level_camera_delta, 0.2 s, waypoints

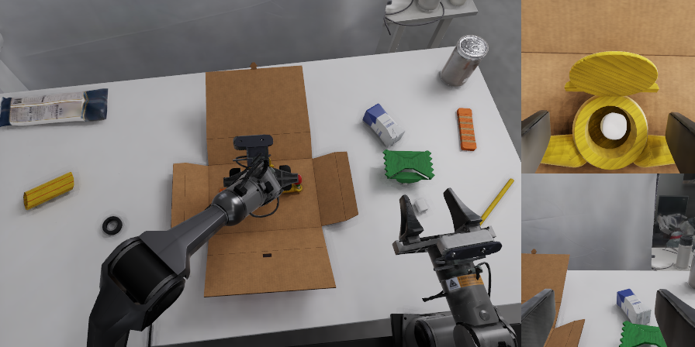R 267 629 246, -16 5 99, 99 2 16, 71. L -23 826 384, -2 88 47, 100 0 5, 79. Camera 875, -3 90 43, 100 3 0

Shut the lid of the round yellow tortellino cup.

R481482531495492490469 L501466501502507499460
